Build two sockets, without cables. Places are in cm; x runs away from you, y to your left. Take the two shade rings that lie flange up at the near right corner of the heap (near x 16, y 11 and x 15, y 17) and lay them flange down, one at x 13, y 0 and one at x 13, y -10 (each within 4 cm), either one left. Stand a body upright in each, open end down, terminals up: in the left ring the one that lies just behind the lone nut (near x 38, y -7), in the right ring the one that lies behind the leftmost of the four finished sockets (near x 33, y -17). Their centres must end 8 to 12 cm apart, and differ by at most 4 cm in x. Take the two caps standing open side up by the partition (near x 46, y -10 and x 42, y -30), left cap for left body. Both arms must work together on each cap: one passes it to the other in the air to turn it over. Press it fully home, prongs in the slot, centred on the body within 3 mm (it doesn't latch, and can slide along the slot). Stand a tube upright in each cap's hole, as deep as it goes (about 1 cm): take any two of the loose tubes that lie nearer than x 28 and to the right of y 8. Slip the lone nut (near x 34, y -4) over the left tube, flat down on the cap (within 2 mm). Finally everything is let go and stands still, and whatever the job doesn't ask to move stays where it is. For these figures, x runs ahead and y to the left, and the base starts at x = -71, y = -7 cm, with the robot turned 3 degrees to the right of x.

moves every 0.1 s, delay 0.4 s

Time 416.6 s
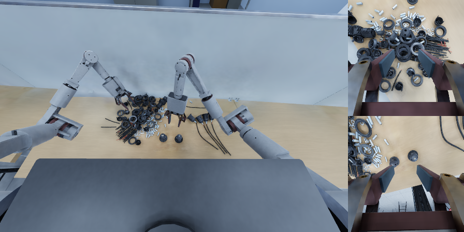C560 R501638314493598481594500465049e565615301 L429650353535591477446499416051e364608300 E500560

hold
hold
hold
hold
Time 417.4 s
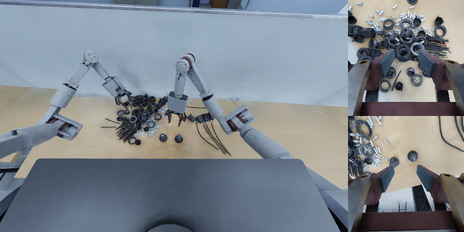C560 R502637314493598481594500465049e566615301 L429650353535591477446499416051e364608300 E500560

hold
hold
hold
hold
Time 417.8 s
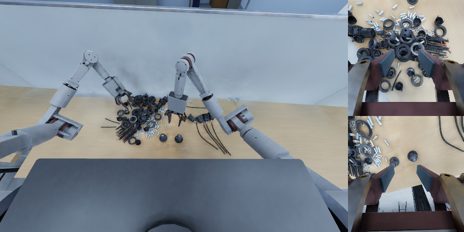C560 R502637314493598481594500465049e566615301 L429650353535591477446499416051e364608300 E500560

done
